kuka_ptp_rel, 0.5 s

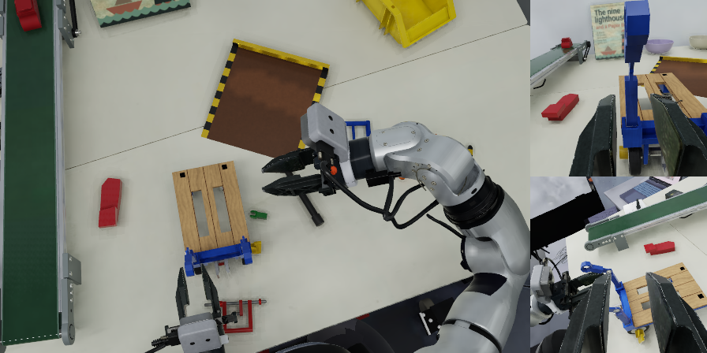R joints -63 -61 17 0 78 60 41, 307 -51 253, 21 93 -31, 91 -31 -29, 25. L joints -1 45 -51 -37 -12 -4 53, 253 85 112, 99 -12 7, -12 -99 -1, 24. Camera 78 37 947, 32 -11 -94, -33 -94 0

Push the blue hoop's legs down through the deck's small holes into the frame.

R: PTP_REL {A1 4.60, A2 -7.07, A3 1.08, A4 -11.98, A5 -10.50, A6 -4.13, A7 -4.86}
R: GRIP(26.0)
L: PTP_REL {A1 -4.79, A2 0.91, A3 2.67, A4 -6.68, A5 2.90, A6 4.57, A7 0.67}
L: GRIP(25.5)
